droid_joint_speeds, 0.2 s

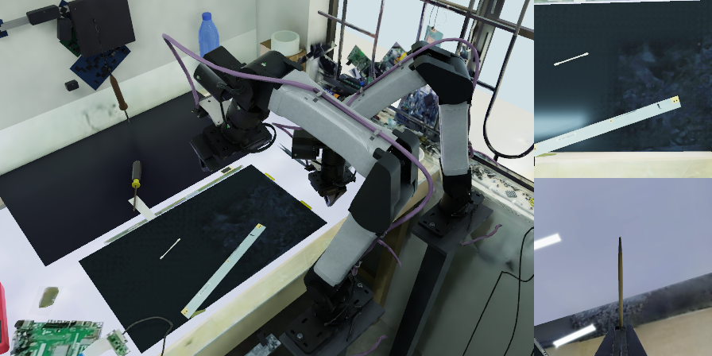R joints 41 106 61 -46 -1 59, 227 -19 16, -3 0 -100, -31 -95 1, 0. L joints 12 74 89 -79 5 11, 272 262 295, 45 1 -89, -1 -100 -1, 90. Camera -308 659 870, 56 -49 -67, -66 -75 0

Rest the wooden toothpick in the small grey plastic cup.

[-0.40, -0.13, 0.32, -0.52, -0.45, -0.13, 1.00, 0.00, 0.00, 0.00, 0.00, 0.00, 0.00, 0.00]
